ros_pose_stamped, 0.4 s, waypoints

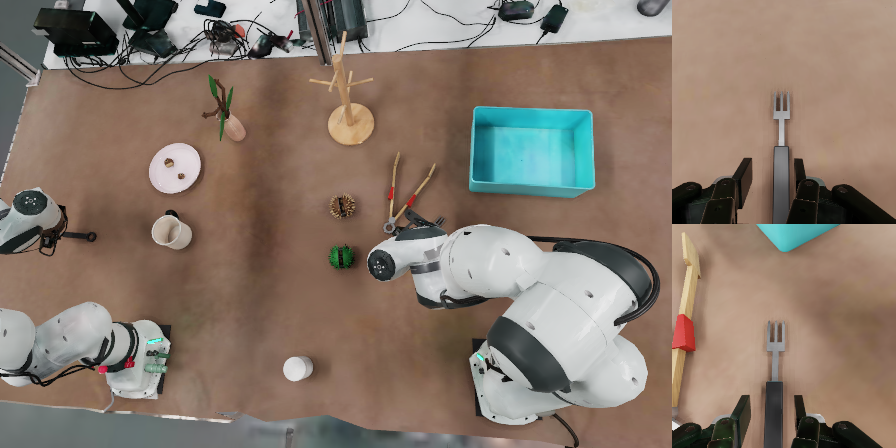R 326 -314 47, 39 -31 -87, -61 -79 1, 41. L 338 844 69, 2 52 -85, 99 -10 -3, 39. Camera 31 -244 1247, 27 15 -95, 4 -99 -14
right_pose: {position: {x: 0.3257, y: -0.3138, z: 0.0470}, orientation: {x: 0.914, y: -0.312, z: 0.244, w: 0.087}}
right_gripper: {position: 0.0405}
left_pose: {position: {x: 0.3378, y: 0.8436, z: 0.0688}, orientation: {x: -0.716, y: -0.644, z: -0.189, w: 0.193}}
left_gripper: {position: 0.0385}

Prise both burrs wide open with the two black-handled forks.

right_pose: {position: {x: 0.3264, y: -0.3137, z: 0.0474}, orientation: {x: 0.915, y: -0.312, z: 0.239, w: 0.088}}
right_gripper: {position: 0.0402}
left_pose: {position: {x: 0.3380, y: 0.8406, z: 0.0484}, orientation: {x: -0.712, y: -0.657, z: -0.183, w: 0.170}}
left_gripper: {position: 0.0379}
